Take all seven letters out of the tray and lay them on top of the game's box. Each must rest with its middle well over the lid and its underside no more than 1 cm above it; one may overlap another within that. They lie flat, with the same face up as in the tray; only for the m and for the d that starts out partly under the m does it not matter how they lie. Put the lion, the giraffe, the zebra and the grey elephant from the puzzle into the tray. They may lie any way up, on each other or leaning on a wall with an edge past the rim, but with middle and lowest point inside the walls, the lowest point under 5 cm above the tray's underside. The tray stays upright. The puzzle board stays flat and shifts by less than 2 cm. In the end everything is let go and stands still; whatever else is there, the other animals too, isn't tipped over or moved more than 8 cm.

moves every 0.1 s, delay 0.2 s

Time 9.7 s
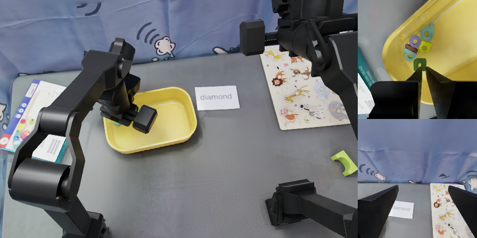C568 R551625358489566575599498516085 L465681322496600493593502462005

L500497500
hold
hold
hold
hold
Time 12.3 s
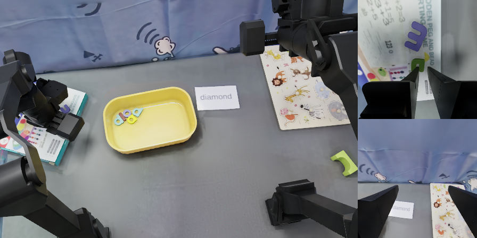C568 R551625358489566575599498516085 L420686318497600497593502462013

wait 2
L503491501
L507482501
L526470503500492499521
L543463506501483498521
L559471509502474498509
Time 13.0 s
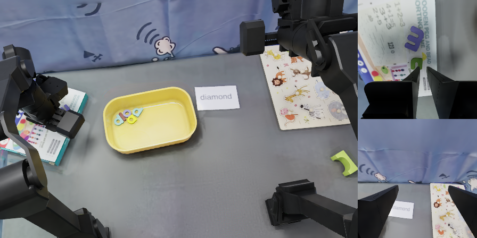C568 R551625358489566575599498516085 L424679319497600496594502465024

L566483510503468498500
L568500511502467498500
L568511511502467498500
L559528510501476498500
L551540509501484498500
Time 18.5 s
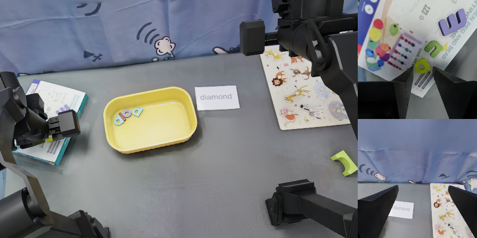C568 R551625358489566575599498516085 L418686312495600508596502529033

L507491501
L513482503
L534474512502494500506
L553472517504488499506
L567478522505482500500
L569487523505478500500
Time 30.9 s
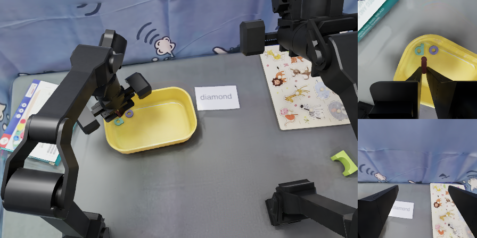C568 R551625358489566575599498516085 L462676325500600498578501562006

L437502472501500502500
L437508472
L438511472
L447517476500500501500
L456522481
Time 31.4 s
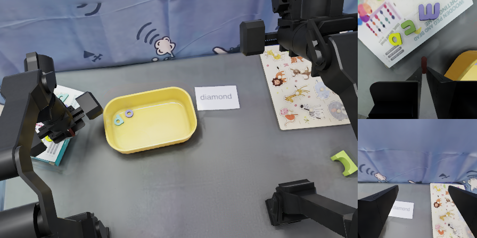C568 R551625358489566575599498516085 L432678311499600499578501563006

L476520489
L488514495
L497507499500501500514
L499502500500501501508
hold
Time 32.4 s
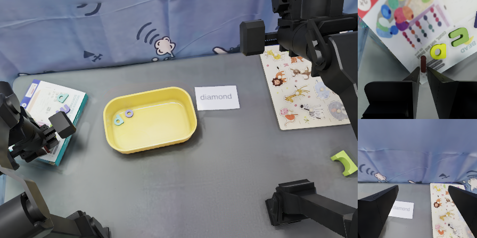C568 R551625358489566575599498516085 L417686304498600500579502562012

hold
L502489501
L504478501
L514457506503497501519
L523442508504493502519
L540443515506489503507
L551451519507487504500
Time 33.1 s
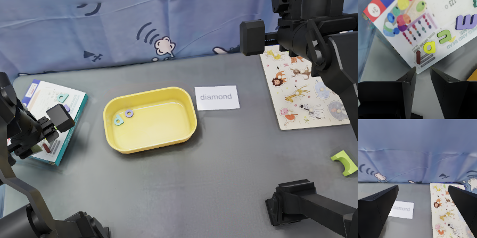C568 R551625358489566575599498516085 L421674305497600502577501564029

L561474526508486506500
L565492529508485506500
L561520528506485506500
L554538527505486505500
L538555522503491504500
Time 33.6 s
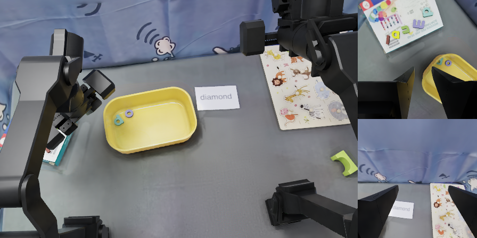C568 R551625358489566575599498516085 L448660318484598511560501580030

L528562519503494503500
L513551511
L506535507
L501516503
L500505499
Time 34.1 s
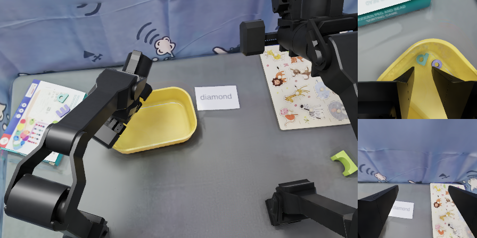C568 R551625358489566575599498516085 L462685327476596513550500587030

hold
hold
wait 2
L498505502
L496510504
L495514503
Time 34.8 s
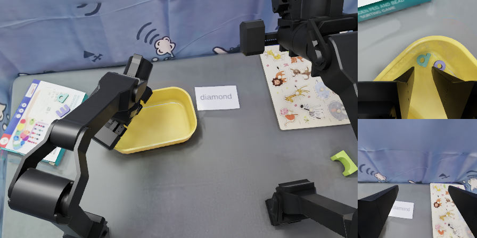C568 R551625358489566575599498516085 L462688327476596513550500587030

L496514503499499500500
L497511502
L498507501
L499503500500500500495
L500502500500500500495
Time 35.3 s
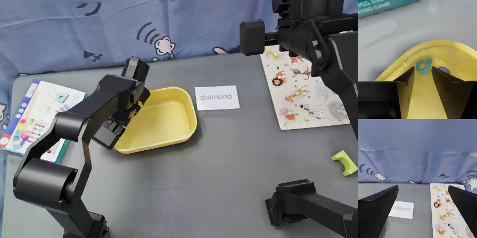C568 R551625358489566575599498516085 L460693328476596512549501587030

L500501500500500500493
hold
L502493497499500500495
L504485496499501500495
L508470496500500499506
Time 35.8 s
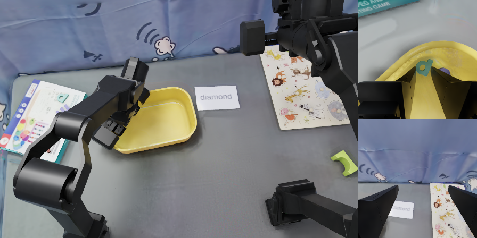C568 R551625358489566575599498516085 L460693329476596513549501587024

L510459494
L509464494
L506474495
L502488498
L501496500
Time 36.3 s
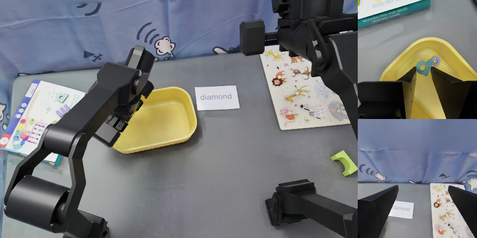C568 R551625358489566575599498516085 L464679326476596512549502587023

hold
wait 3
L491499500501501500500
L482498500500502500500
L460497501499506501500
L445497501499509501500
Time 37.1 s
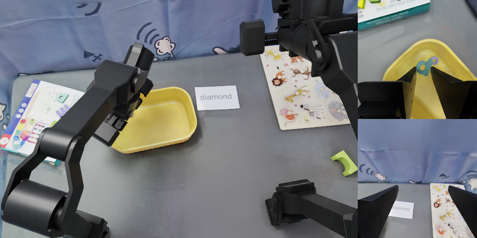C568 R551625358489566575599498516085 L461676326477596513550501587023

L435499500499511500500
L433501500499513500500
L433506500499512500500
L433509501499511500500
L444517500499507500500
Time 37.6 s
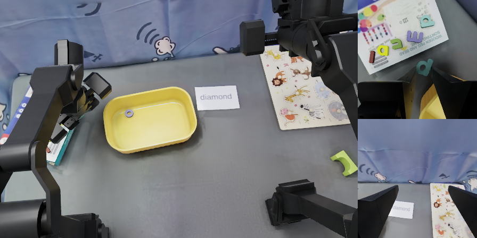C568 R551625358489566575599498516085 L434676326480597514563501577023

L454521501499504500500
L474519501
L487514500
L498506501500501500514
L500502500500500500509
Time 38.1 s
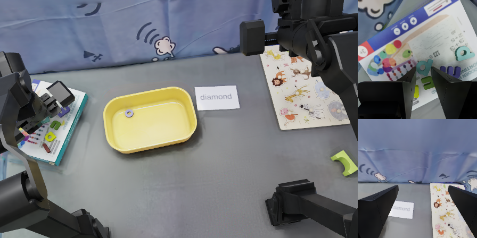C568 R551625358489566575599498516085 L412685325483597515570502571023

hold
hold
hold
hold
hold
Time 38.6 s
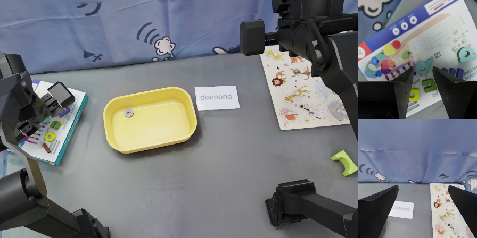C568 R551625358489566575599498516085 L412686325483597514570502571032

hold
L502491500
L505483501
L519467503499504499500
L532457504498507497500
L548461506496513496500
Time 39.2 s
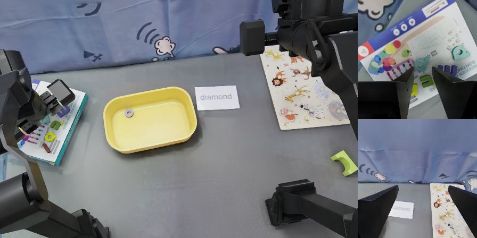C568 R551625358489566575599498516085 L414681326483597515571502571031

L559471506493516495500
L566487509492518495500
L567498510492519494500
L565514510492518495500
L562524510493516496500
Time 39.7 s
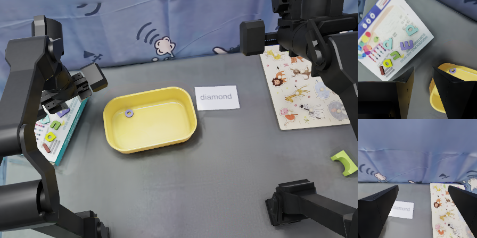C568 R551625358489566575599498516085 L443667330494600507588502548031

L550538508495511498500
L540547508497506499500
L522540505
L512528503
L503512502
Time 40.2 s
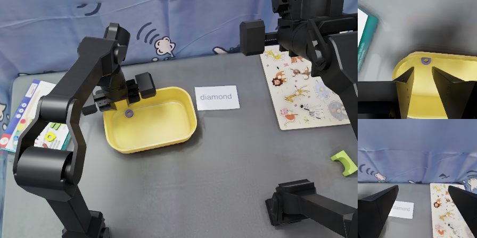C568 R551625358489566575599498516085 L465683334499600499595501532031

L501504500
hold
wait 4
L500506500
L500511500
L500513500
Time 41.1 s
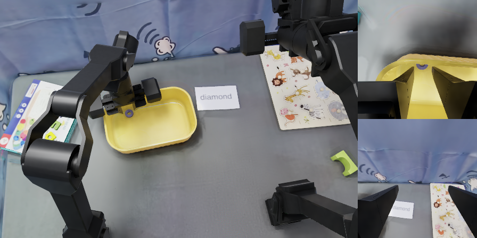C568 R551625358489566575599498516085 L467688334499600499595501532031

L500513500
L500510501
L500508500
L500504500500500500495
L500502499500500500495
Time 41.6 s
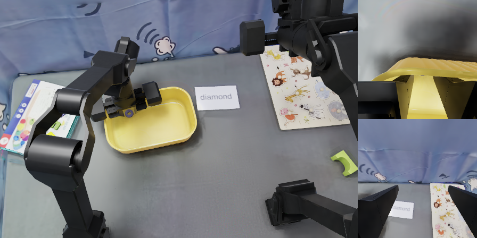C568 R551625358489566575599498516085 L467693334499600499595501532031

L500501500500500499492
hold
L500493499499500500492
L500485499499500500492
L500469500500500500492
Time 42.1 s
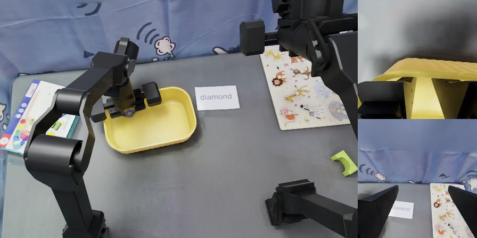C568 R551625358489566575599498516085 L467694334499600500595501532022

L500458500501500500492
L500463499501500500495
L500474499500500500495
L500488500500500500506
L500496500
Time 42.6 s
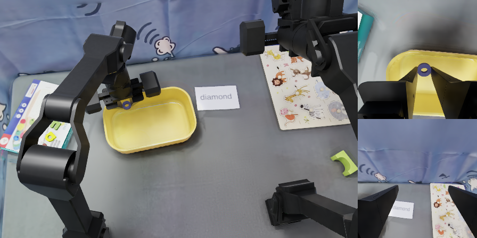C568 R551625358489566575599498516085 L467679334499600499595501532020

hold
hold
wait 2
L490499501
L480498501
L459497503501500501500
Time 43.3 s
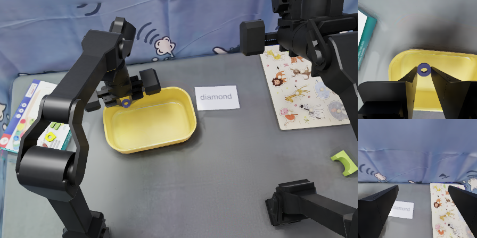C568 R551625358489566575599498516085 L467677334499600499595501532020

L443497503502500501500
L431499504502500502500
L430501504502500502500
L430505505503500502500
L430509504503500502500
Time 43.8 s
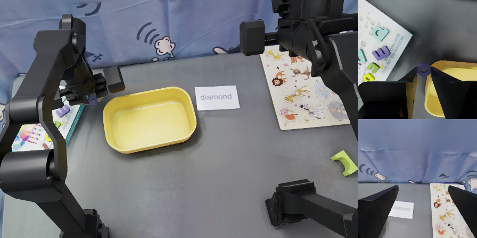C568 R551625358489566575599498516085 L442676335498600501594501533020

L441517504
L451522504
L472519503
L486513501
L496506501500501500514
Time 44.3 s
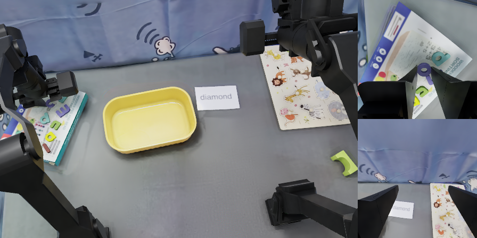C568 R551625358489566575599498516085 L411685336497600504594502533020

L499503500500500500511
L500501500500500500506
hold
hold
hold
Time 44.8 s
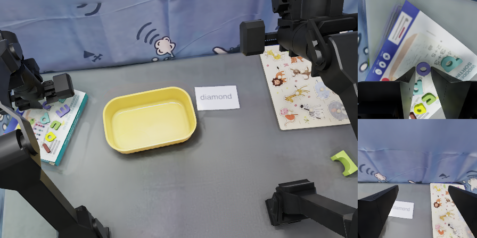C568 R551625358489566575599498516085 L411686336497600504595502532032

hold
hold
R504509502497500499460 L500490500
R507517503495499499460 L500478500
R519538506485498497460 L501457499499500500500
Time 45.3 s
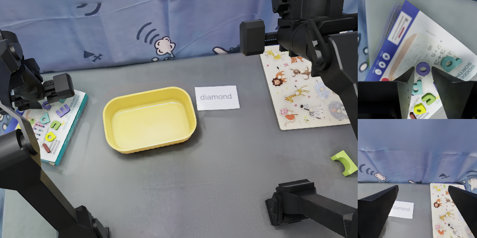C568 R551626358490566574599498515078 L411686336497600504595502532030

R526552509476496495473 L503441498497500499500
R532560511468495494494 L502449500497500499500
R532560510464494493500 L502465498
R532562509465494492500 L501486500
R530562509467495491500 L500495500
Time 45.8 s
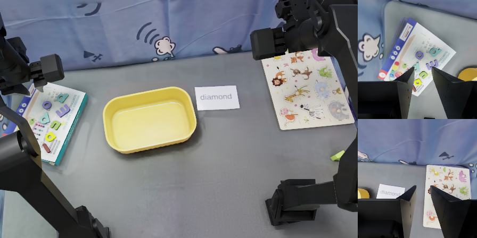C568 R562648361492589544598498521022 L412665336498600500595501532030

R527562508476497493500
R523560508484498495500
R515545506492499498500
R509530504
R504513502
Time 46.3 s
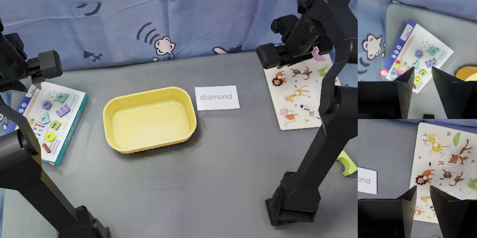C568 R575679365500600502596499529021 L412662336499600500595501532030

R501504500
hold
hold
hold
hold
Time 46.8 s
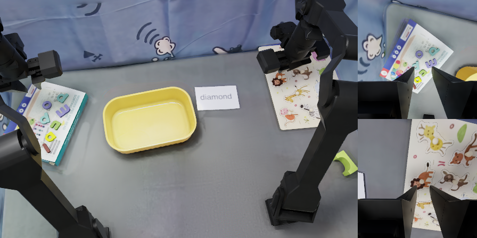C568 R577684365501600500596499529021 L412662336499600500595501532030

hold
R500508499
R499515499
R500521499500499501500
R500521500
R499516500
R500510501
R500504500500500500495
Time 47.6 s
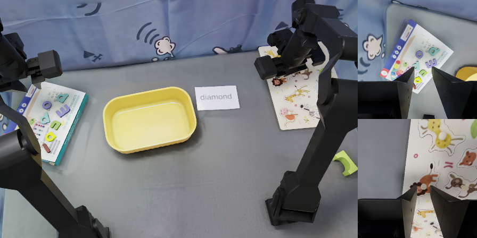C568 R577691365500600501595500530021 L412662336498600500595502532030

R500502500500500500495
R500501500500500500492
R500500500500500500495
R500497499500500500494
R500493500500500500495
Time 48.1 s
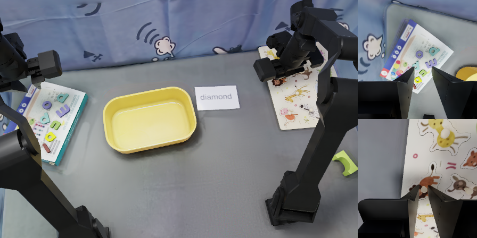C568 R577693365500600501595500530012 L412662336498600500595502532030

R500485500500500500495
R500479500500500500495
R500477500501500500495
R500480500500500500495
R500489501500500500506
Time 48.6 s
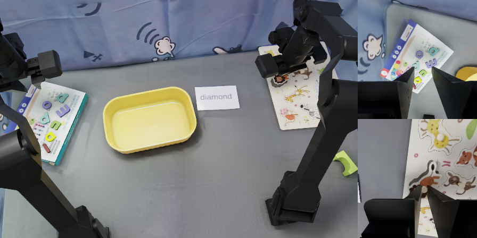C568 R577686365500600501595500530007 L412662336498600500595502532030

R500496501
hold
hold
hold
R490499496
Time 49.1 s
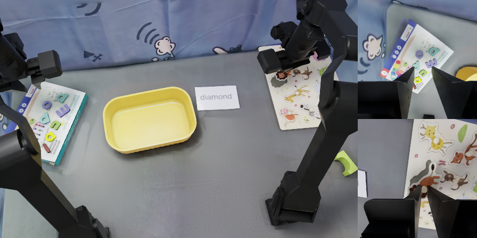C568 R577683365500600501595500530007 L412662336498600500595502532030

R481497492500498500500
R460493483500494500500
R445489477500491500500
R436487473500488500500
R435487472500487500500
R434489471500485500500
